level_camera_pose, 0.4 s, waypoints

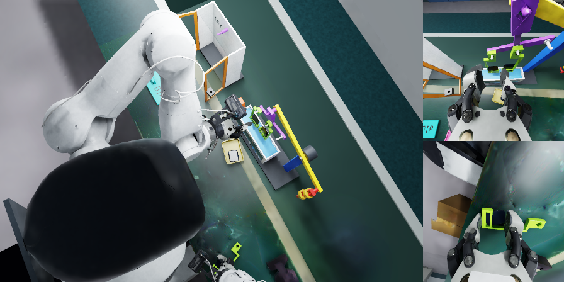R 23 1201 -179, -23 96 13, 59 3 81, 52. L 109 971 310, 78 43 45, 49 2 -87, 34. Camera 1213, 0 97 23, 100 0 0
R506800205477596513559503581052 L527743327578543545549502413034

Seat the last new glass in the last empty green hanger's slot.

R506800205477596513559504581037 L527743327578543545549502413036
